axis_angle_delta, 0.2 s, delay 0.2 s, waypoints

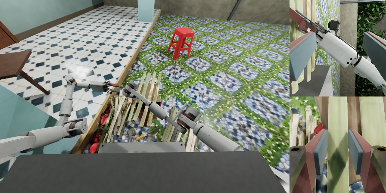R 669 52 393, 58 -15 -80, -24 -97 0, 25. L 638 185 529, 2 -99 -13, -4 -13 99, 59. Base. Camera 117 0 1094, 61 -2 -79, -2 -100 2

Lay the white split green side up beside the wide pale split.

right position: -0.1 0.4 0.0; rotation: 0.66 -0.75 0.03 0.7; gripper: 0.8
left position: 0.0 0.1 0.0; rotation: -0.61 0.60 0.52 0.2; gripper: 6.0
base: 0.0 0.0 -0.1
